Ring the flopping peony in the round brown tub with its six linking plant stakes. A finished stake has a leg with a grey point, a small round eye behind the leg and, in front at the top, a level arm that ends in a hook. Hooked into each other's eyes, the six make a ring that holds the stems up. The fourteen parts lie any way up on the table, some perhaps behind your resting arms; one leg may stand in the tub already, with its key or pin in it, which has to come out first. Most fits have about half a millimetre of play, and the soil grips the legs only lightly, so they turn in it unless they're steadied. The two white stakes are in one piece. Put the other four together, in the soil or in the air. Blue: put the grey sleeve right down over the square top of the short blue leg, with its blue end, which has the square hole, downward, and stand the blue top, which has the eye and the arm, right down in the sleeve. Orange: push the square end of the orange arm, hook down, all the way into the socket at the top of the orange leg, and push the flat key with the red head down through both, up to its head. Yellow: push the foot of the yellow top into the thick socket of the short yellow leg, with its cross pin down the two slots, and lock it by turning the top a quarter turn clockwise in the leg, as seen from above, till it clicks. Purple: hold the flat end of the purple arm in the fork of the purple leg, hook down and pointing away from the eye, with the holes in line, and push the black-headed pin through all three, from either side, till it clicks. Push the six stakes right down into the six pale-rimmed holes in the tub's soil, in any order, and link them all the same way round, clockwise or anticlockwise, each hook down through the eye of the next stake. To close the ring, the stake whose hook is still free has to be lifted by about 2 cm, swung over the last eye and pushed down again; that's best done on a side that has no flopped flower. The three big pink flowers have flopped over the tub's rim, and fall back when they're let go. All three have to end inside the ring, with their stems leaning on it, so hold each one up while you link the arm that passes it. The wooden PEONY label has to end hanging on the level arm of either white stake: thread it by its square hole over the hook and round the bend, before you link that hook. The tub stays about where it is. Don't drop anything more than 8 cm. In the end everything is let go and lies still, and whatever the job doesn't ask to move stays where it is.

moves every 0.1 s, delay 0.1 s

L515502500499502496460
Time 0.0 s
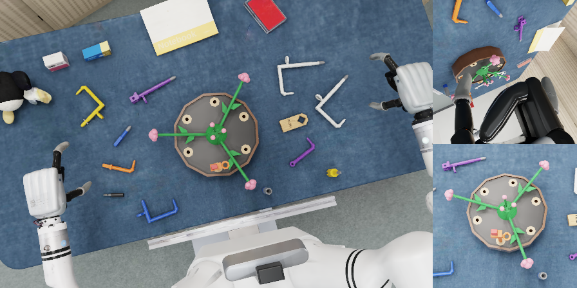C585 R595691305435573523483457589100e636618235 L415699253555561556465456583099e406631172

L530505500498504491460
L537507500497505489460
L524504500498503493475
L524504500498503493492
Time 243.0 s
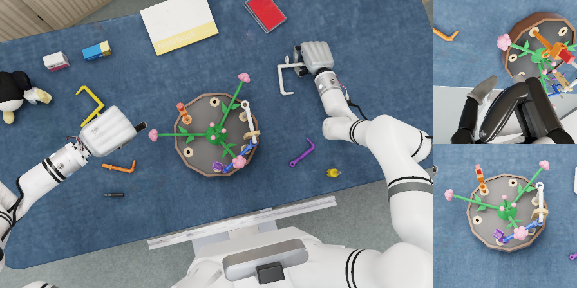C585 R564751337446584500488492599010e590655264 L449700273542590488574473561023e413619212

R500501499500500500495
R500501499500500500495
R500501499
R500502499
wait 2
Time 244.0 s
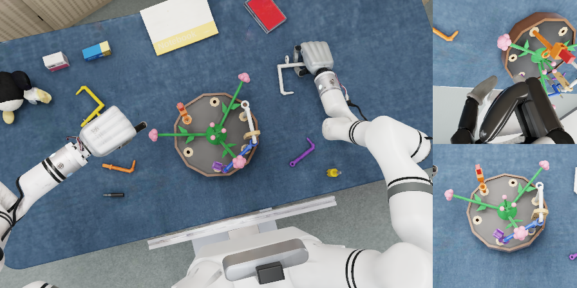C585 R564751337446584501488492599010e590654264 L449700273542590488574473561023e413619212

hold
R501490499
R501478499
R500469504
R499465508
R499478506
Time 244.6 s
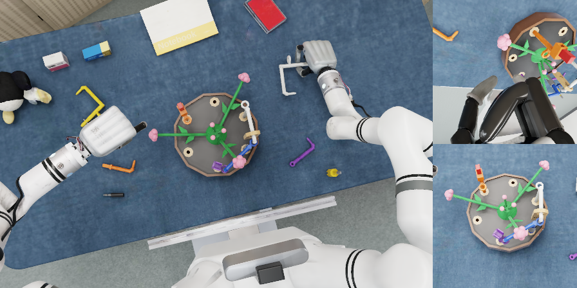C585 R564744335447584498488494599010e592647267 L449700273542590488574473561023e413619212

R500489506
R500495504
R500495505
R500496505
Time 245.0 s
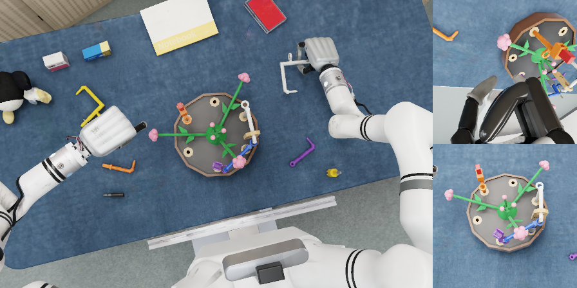C585 R564741336446584499488494599010e593644268 L449700273542590488574473561023e413619212

R500495505
R499496503
R500497502
hold
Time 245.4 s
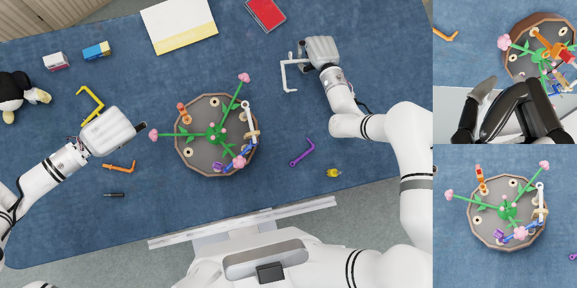C585 R564740337446584500488493599010e593643268 L449700273542590488574473561023e413618212

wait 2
R483486495498496505495 L508482506499499496496
R466471490496492511495 L517464511499498491500
R458464490496489513495 L519455516500497489500
R459465488496489513495 L519456515499498489500
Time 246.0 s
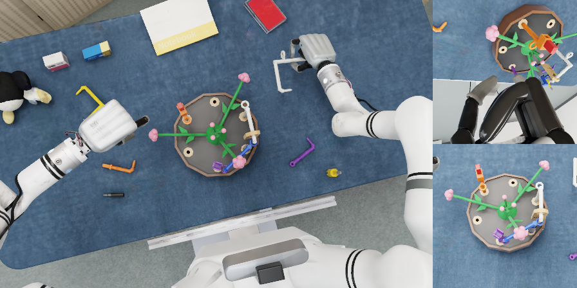C585 R555733334438578493482494598010e595637269 L453692276550585487570468563023e414614213

R459466487495489512495 L520456515499498490500
R459466487495489512495 L521455515500498490500
R459465488496490512495 L522457514499498488500
R459466487496490512495 L525459514498498486500
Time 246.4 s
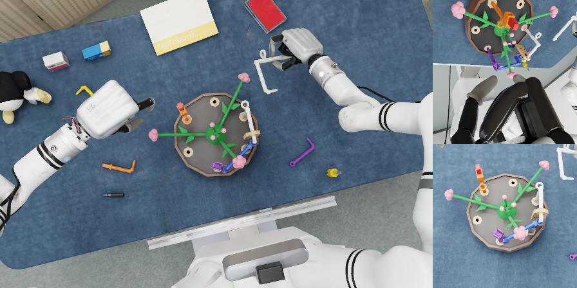C585 R538718329426563478468496595010e598628269 L462674281564576487563459566023e416607213

R458466487496489512495 L528464512498500485500
R459467487496489512495 L529467511497500484500
R460467488496489512495 L530470510497501483500
R460466488496489512495 L530471509497501483500
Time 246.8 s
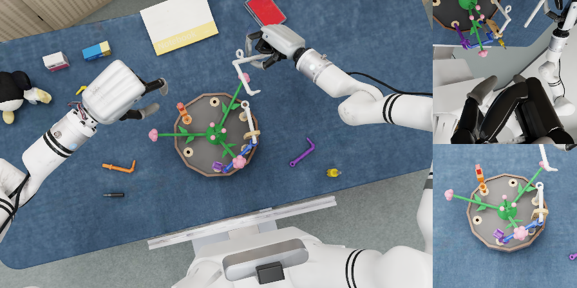C585 R520703324419546463456495590010e599624269 L473659286580559484551449569023e418604214

R468472487497490508495 L518483505498500490500
R474477486497491506495 L505495502
R477479487496492505495
R486487492498495502495
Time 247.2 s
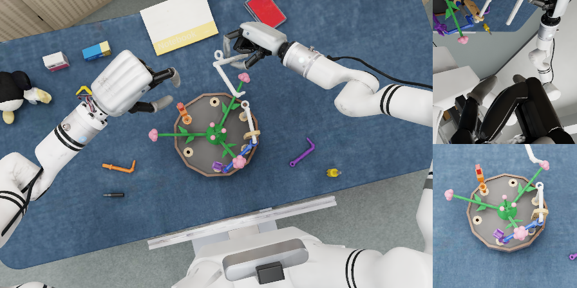C585 R507691318420531449445494583010e598622270 L479653288586548483545444570023e418605216

R489487489497495501495
R486483482494494502495
R481479478495492503495
R489488487496495501495
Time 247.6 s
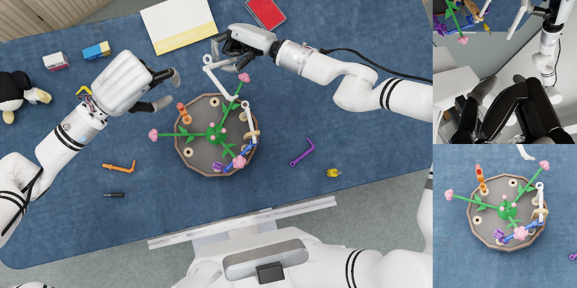C585 R500684312423524441439497579010e595618270 L479653288586548483545444570023e418605216

R492489485496494500495
R490484479493493500495
R488482476494491500495
R492488483497494499495
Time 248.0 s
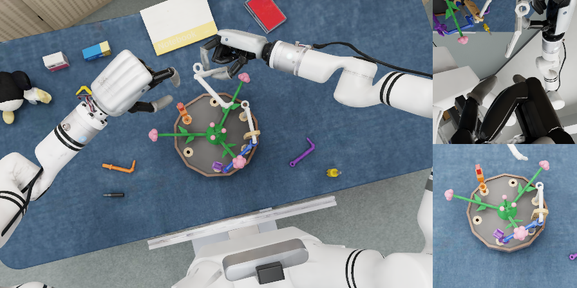C585 R495677304428516432432503573010e592612270 L479653288586548483545445570023e418605216

R495492487498495499495
R494491487495496500495
R494491488497496500495
R496492491498497500495
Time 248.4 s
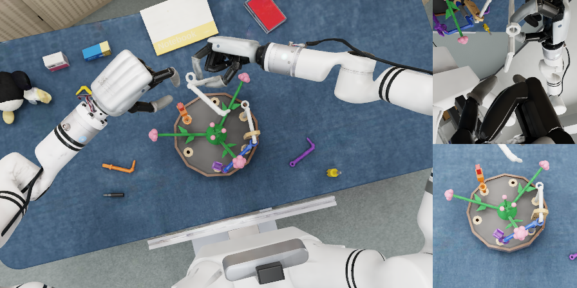C585 R492673298433512427427507568010e589607269 L479653288586548483545445570023e418605216

R497495492498497500495
R497496493498497499495
R497496495
R498496496499498500495
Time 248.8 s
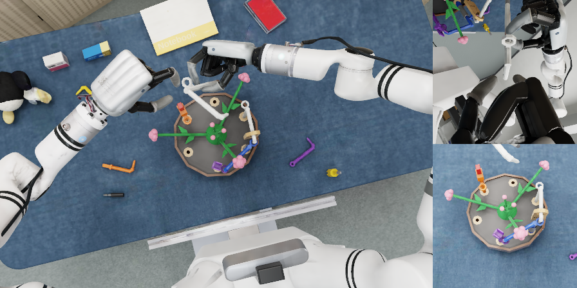C585 R491670295436509424424510565010e587605269 L479653288586548483545445570023e418605216

R498497495
R498497495499498500495
R498498496
hold
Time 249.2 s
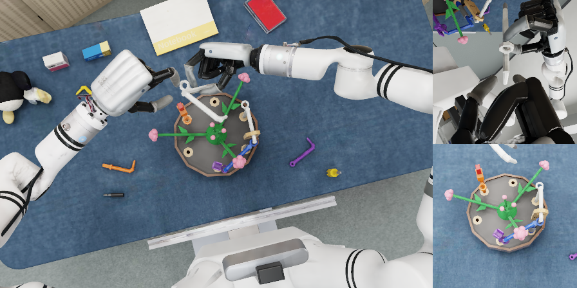C585 R490668293438507422423511563010e586604269 L479653288586548483545445570023e419605216

hold
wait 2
L503501500500501501500
L506503500500501502500
L506503499
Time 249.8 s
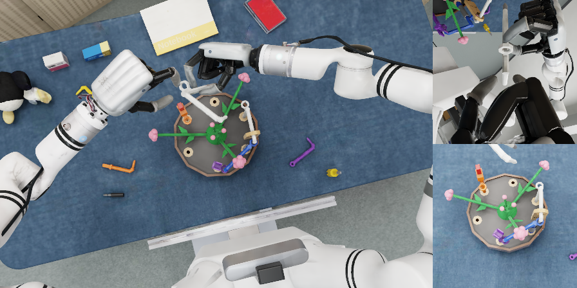C585 R490668293438508422423511563010e586604269 L479654288585549483546445570023e419605216

L506503499
L506504500500500501500
L507504500
L507504499
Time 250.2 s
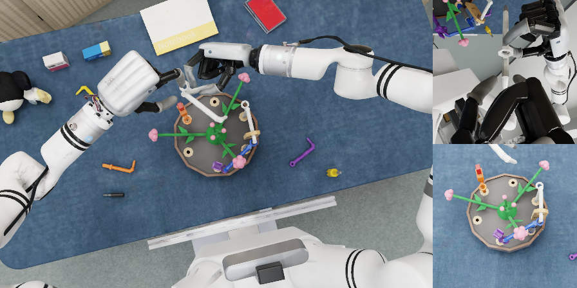C585 R490668293438508422423511563010e586604269 L481655288584551483547446570023e419605217

L507504499
L506504500
L505503500
L505503500
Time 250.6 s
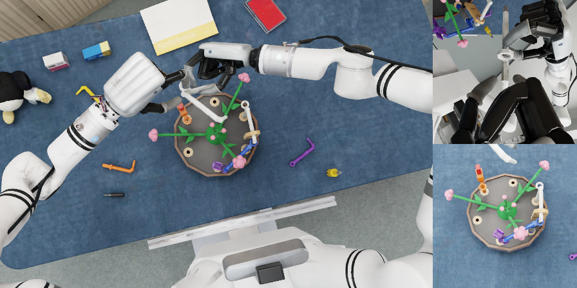C585 R490668293438508422423511563010e586604269 L483657288584551483547446570023e419606217

L504503500
L504503499
L502501499
L502500500
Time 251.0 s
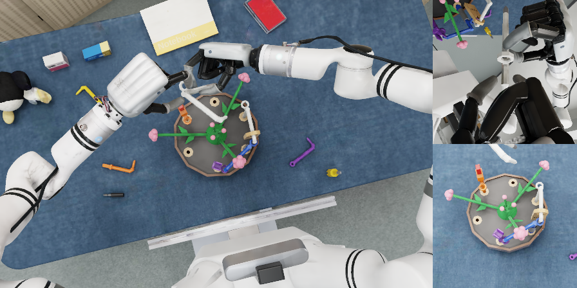C585 R490668293438508422423511563010e586604269 L484658288584551483547446570023e419607218

hold
hold
L501500499500501500478
L501500499500501500478
hold
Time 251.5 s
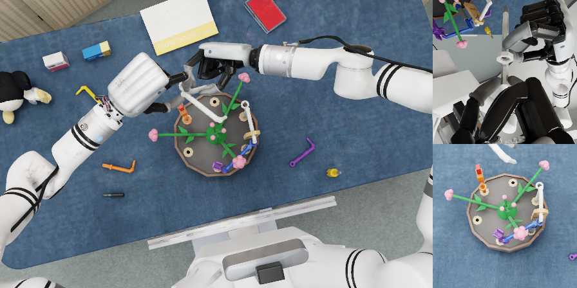C585 R490668293438508422423511563010e586604269 L485658288584551482547446570010e419607218

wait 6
R500500500500500500524
R500500500500500500524
R500500501500500500513
R500500501500500500505 L498500502
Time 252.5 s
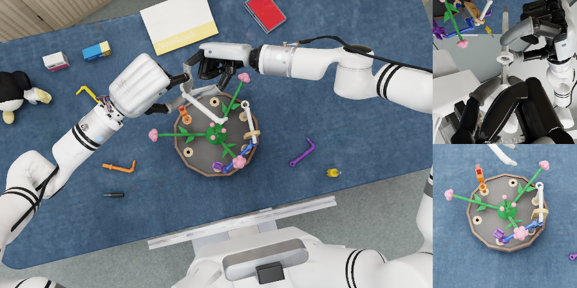C585 R490669293438508422423511563021e586604269 L485658288584551481548446569010e420607218

L498500502
hold
hold
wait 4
R508492508499502500528 L486501495500498501496
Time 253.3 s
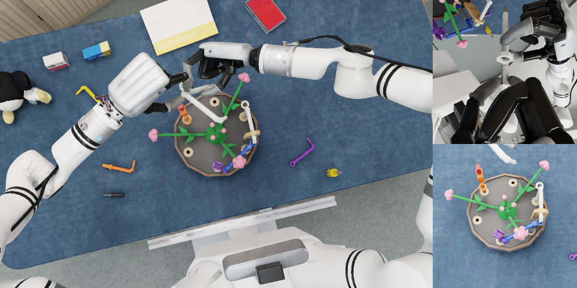C585 R490669293438508422423511563021e586603268 L485658288584551482548446569010e419607218

R516484516499504500528 L472501490500496501496
R519480521501504500514 L466500488500495500496
R519493515499507501505 L468504488500496500496
R521507511498511501500 L468510488500496501496
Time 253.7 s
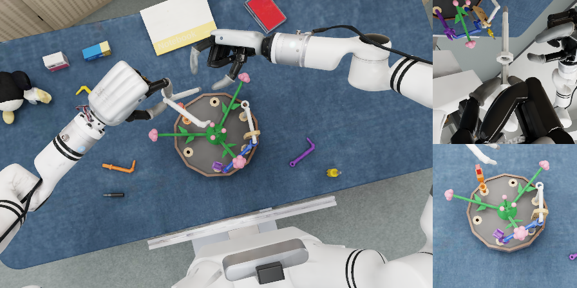C585 R495663299434506425426511566045e589600267 L474658285585551486544446572010e416606213

R522514510495513500500 L470512488500496501496
R520513510495513501500 L474518490500496500496
R520514509496513501500 L477524491499497500496
R520516509495513501500 L479526490499498500496
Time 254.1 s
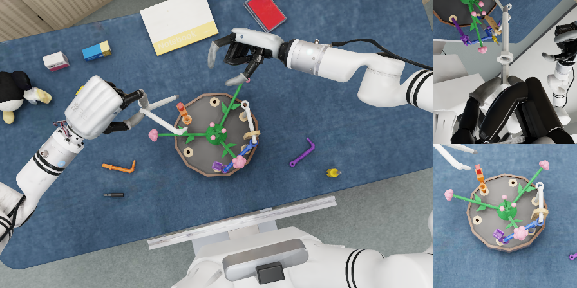C585 R504669302423503437438513577046e597602265 L462665281585552491540447574010e413611209

R520520509495513502500 L479525491500498500496
R519525508495513502500 L479527491500497500496
R517526507495512502500 L481525491
R515525507496511502500 L490514494
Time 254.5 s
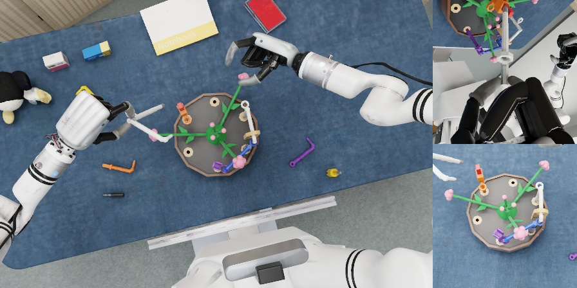C585 R512678306413500451452517586046e603608265 L453675277585552494537447576010e411620208

R516528506496511502500 L498503498
R515529505495510501500
R515530505496510501500
R516531507497510502500
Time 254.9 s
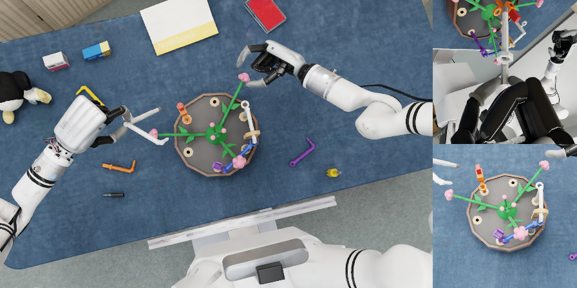C585 R518689308407496464464520591046e606617266 L451678276585552495537447576010e410623207

R516530506496510502500
R515530506497509501500
R516530507497510501500
R516531506497510500500
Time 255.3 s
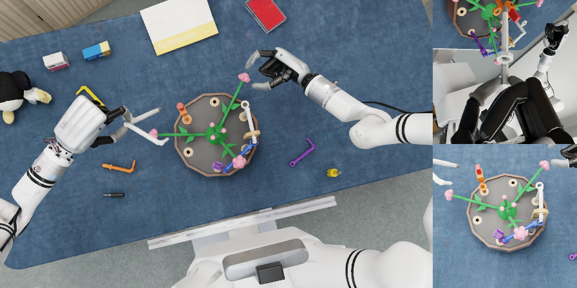C585 R524701311403493477476523594046e607627266 L451678276585552494537447576010e410623207

R514531505497509501500
R514532505497509501500
R514532505497508500500
R510533504498506501500
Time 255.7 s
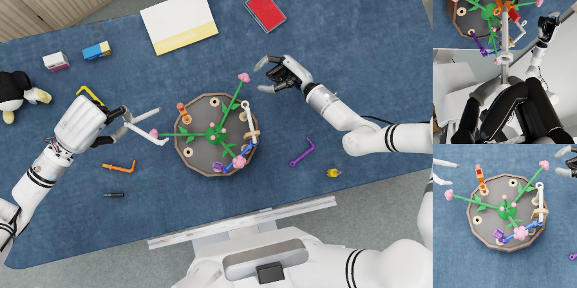C585 R530714313401492490488527596046e607639264 L451678276585552494537447576010e410623207

R506534502499504501500
R504532500
R502518500
R501516499
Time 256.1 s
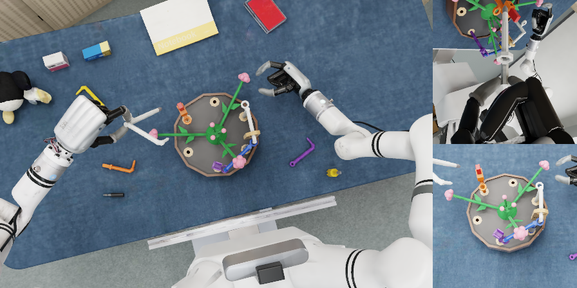C585 R532726315401491495492528596046e605650261 L451678276585552494537447576010e410623207

R501517499
R501518498
R501514499
R501511499
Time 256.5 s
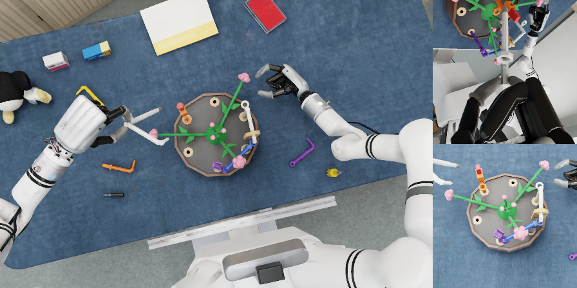C585 R532732315401491495492528596046e603655260 L451678276585552494537447576010e410623207

R501510499
R501510499
R501510499
R501509499
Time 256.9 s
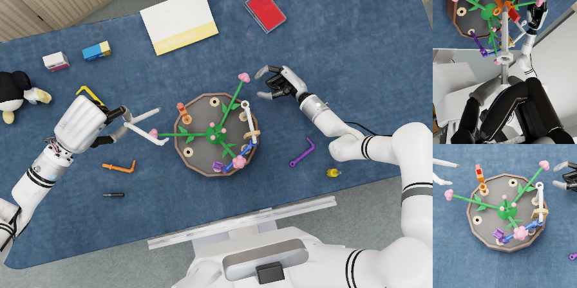C585 R532735315401491495492528596046e601658258 L451678276585552494537447576010e410623207

R501507499
R501505499
R501503499
R501502499
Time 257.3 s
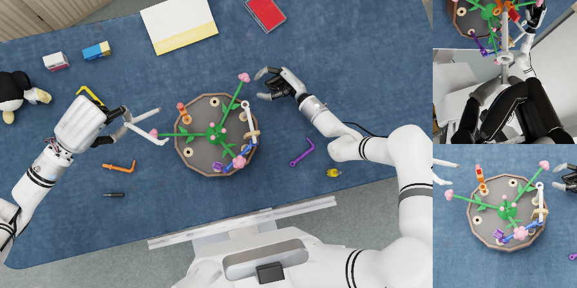C585 R532737315401491495492528596046e600660258 L451678276585552494537447576010e410623207

R502502499
R501502499
R501501500
hold
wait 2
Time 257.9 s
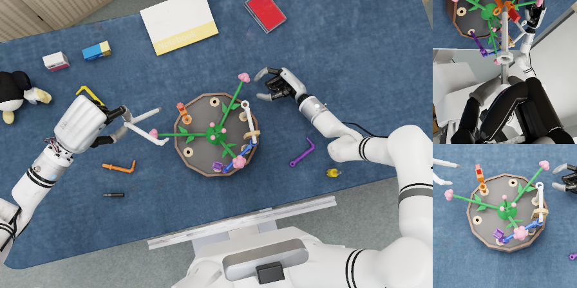C585 R532738314401491495492528596046e600660258 L451678276585552494537447576010e410623207

R492496500499501500500
R483492500
R477488500
R478488500
R487484498506495498500
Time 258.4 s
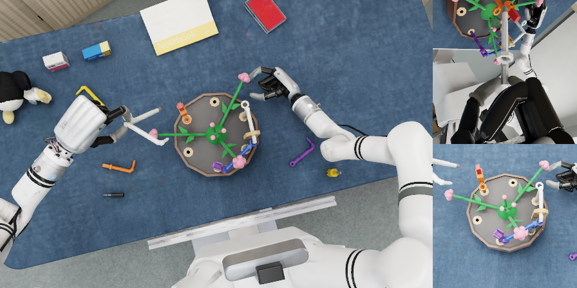C585 R525735314400492496493529596046e600658259 L451678276585552494537447576010e410623207

R495480497511490496500
R500478497514489494500
R498478495514488494500
R498478493514488495500
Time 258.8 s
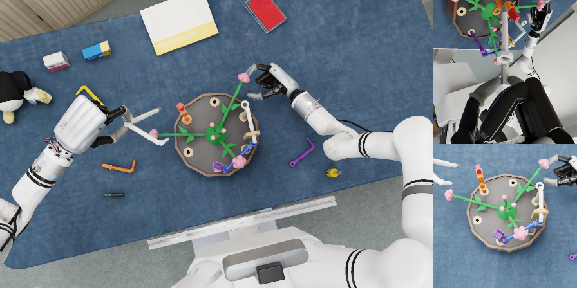C585 R523728312402500482482515597046e601653261 L451678276585552494537447576010e410623207

R498478493515488495500
R497479491514488495500
R496480490514487494500
R496481489514487494500
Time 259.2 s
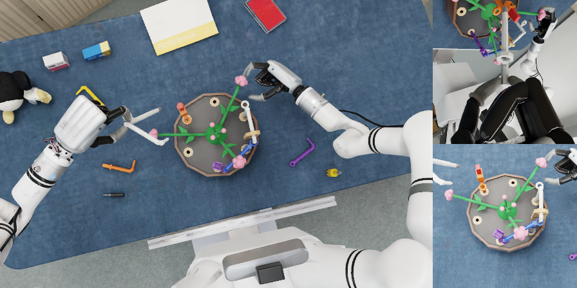C585 R522719309407513466466498594046e603648263 L451678276585552494537447576010e410623207

R495481489514488495500
R495482488513488495500
R494483487513488495500
R494484486514488494500
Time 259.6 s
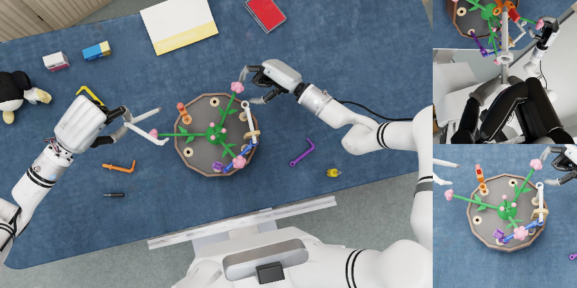C585 R521713304415528455449484585046e603642265 L451678276585552494537447576010e410623207

R493484485514487495500
R492485485513487495500
R492487484514488494500
R492488483514488495500
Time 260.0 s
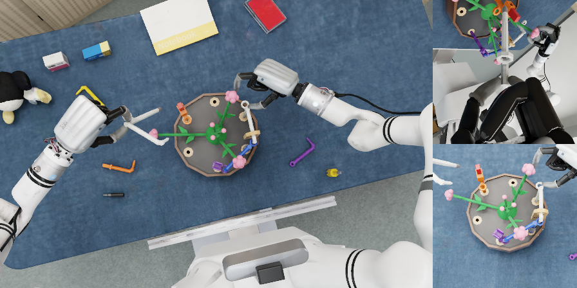C585 R518707298427545448434473570046e603635267 L451678276585552494537447576010e410623207

R491489483513487495500
R495494490507492497500
R495495491506494498500
R495496489509493497500
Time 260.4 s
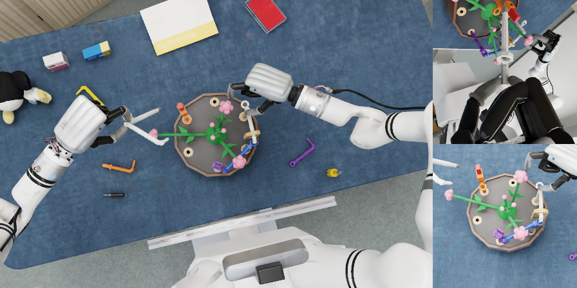C585 R516704293438557447423468556046e602631268 L451678276585552494537447576010e410623207

R493494488508492497500
R496496493504495498500
R497497495504496498500
R497499494505496498500
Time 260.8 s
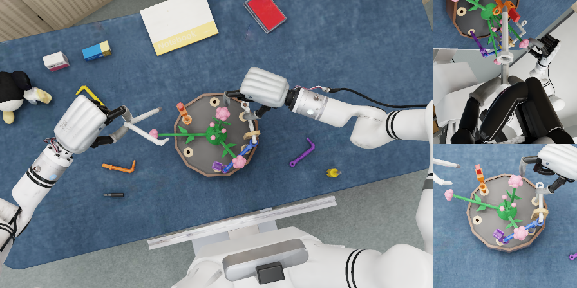C585 R514702290444564447418466546046e601628268 L451678276585552494537447576010e410623207

R496498493505496498500
R496498493504496498500
R496498493504495498500
R497498494504496498500
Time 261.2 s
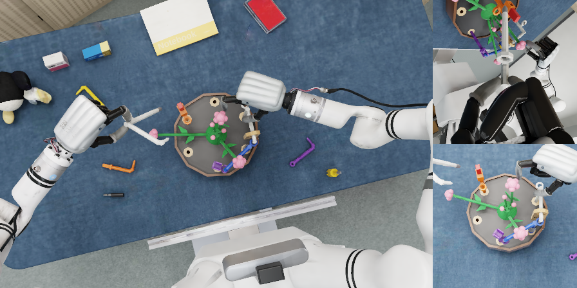C585 R512702287449569449414466539046e600627269 L451678276585552494537447576010e410623207

R499499497502498499500
hold
hold
hold
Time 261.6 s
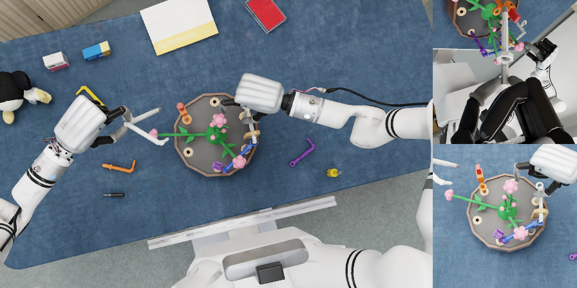C585 R512701286451571449413466536046e600626269 L451678276585552494537447576010e410623207

hold
L505502514499496501495
L510503528498493502495
L512503534498493503495
L507502522499496502495
L507503521498495501495
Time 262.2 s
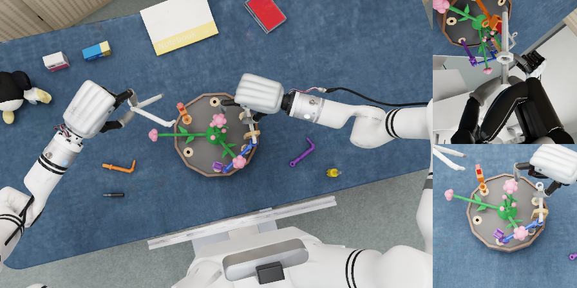C585 R512701286451571449413466536046e600626269 L455678286584555500533449580010e412621211

L510505529498493502495
L513504534498493503495
L509503521498496501495
L511505519497496501495
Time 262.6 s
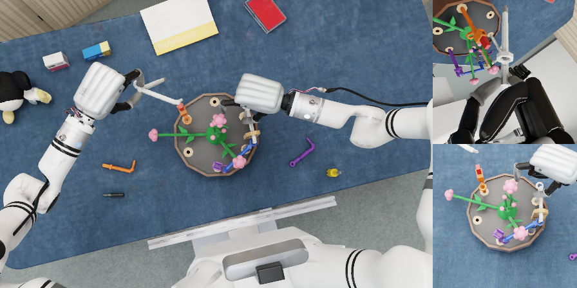C585 R512701286451571449413466536046e600626269 L458680297582558506528452583010e414619215

L515508526496494503495
L520507529496494503495
L525512522493496503495
L530516514490497504495
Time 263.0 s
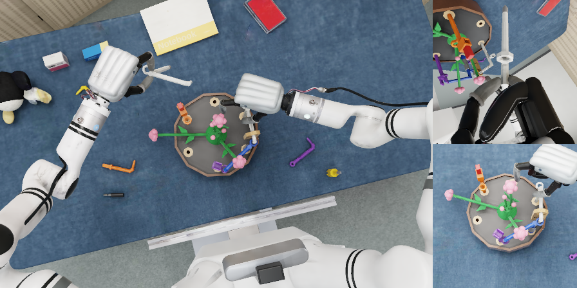C585 R512701286451571449413466536046e600626269 L464683307578562509523458587010e418618220

L530516510490498504495
L529517503490500503495
L530519496489501503495
L532520492489501503495
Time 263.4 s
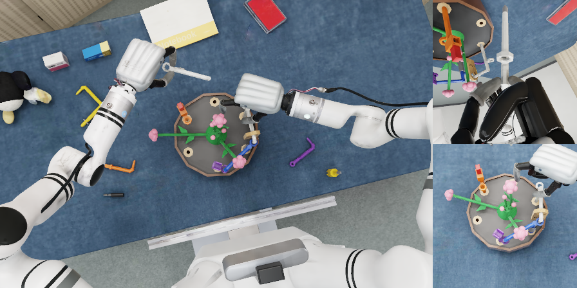C585 R512701286451571449413466536046e600626269 L476689311574567502524471593010e424615226

L532518491489501503495
L530518491489502503495
L526516491490502502495
L517513493493501502495
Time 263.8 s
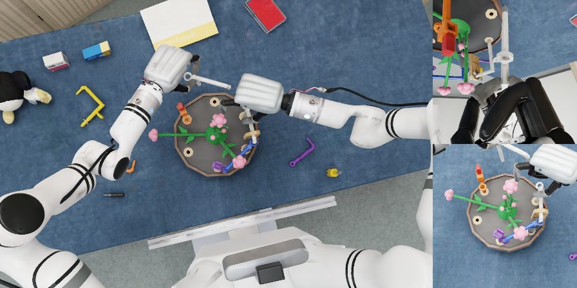C585 R512701286451571449413466536046e600626269 L488696308571570490527486595010e430612231

L514511494494501502495
L513510494495501502495
L512509495495501501495
L510508495496501501495
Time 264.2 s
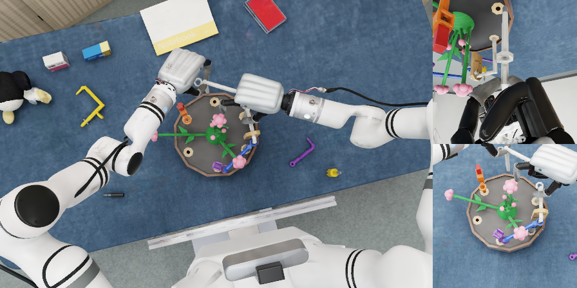C585 R512701286451571449413466536046e600626269 L494700306569571484528494596010e435611235

L505505497
L504504497498500501495
L505506497497500501495
L507506496497501501495
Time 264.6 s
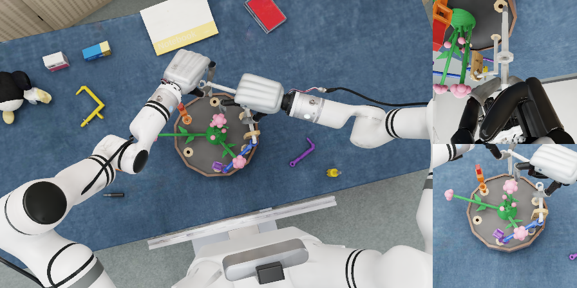C585 R512701286451571449413466536047e600626269 L496701305568571482529497596010e438611236

L506506497497501501495
L506506497
L504505497498500500495
L501503498
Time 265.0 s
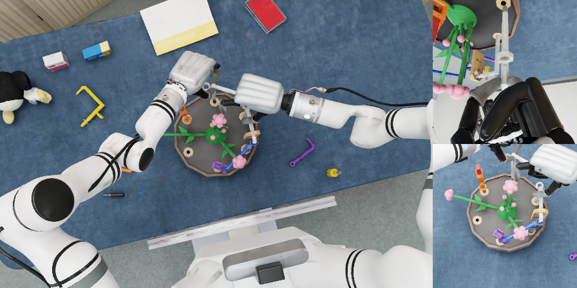C585 R512701286451571449413466536047e600626269 L499703304567571479530500595010e440611237

hold
hold
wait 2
L501503499
L501505498
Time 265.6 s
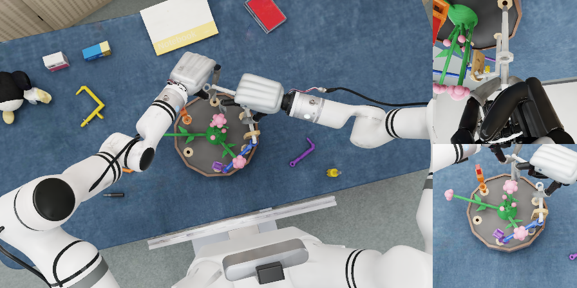C585 R512701286451571449413466536047e600626269 L499703304567571478530501595010e440611237

L500505498
L499504499
L499503500
L499503500
